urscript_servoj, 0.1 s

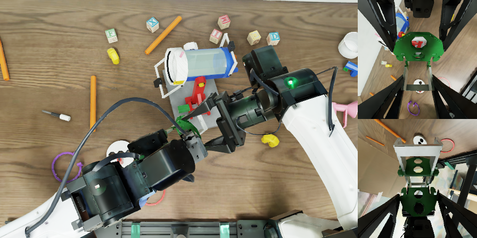R joints 19 85 75 -73 -60 69, 210 -23 258, -22 83 -51, -78 -46 -42, 70. L joints -62 63 62 -54 -22 11, 187 34 238, 58 -28 -76, -78 -47 -42, 50. Camera 40 33 856, 32 -3 -95, 0 -100 4
servoj([0.3229, 1.4859, 1.3140, -1.2685, -1.0483, 1.1972]) # right
rq_move(79) # right
servoj([-1.0891, 1.0956, 1.0778, -0.9493, -0.3876, 0.2005]) # left
rq_move(130) # left

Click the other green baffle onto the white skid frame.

servoj([0.3289, 1.4672, 1.3102, -1.2666, -1.0497, 1.2327]) # right
rq_move(182) # right
rq_move(235) # left
